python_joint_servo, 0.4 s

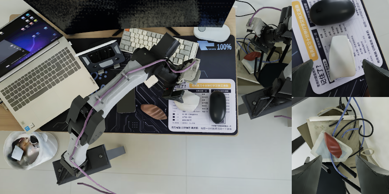R joints -31 131 38 12 -27 -74, 257 -501 570, 36 31 -88, 70 -71 3, 56. L joints -61 131 110 -52 55 52, 123 -81 839, -64 -55 -54, -74 63 23, 86. Camera -4 7 1724, 17 6 -98, -32 -94 -12
right.servo_j([-0.542, 2.288, 0.671, 0.214, -0.475, -1.292])
right.gripper.move(0.056)
left.servo_j([-1.071, 2.278, 1.921, -0.900, 0.963, 0.912])
left.gripper.move(0.086)

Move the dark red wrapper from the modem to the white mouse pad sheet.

right.servo_j([-0.542, 2.296, 0.690, 0.207, -0.515, -1.285])
left.servo_j([-1.082, 2.273, 1.857, -0.851, 0.987, 0.912])
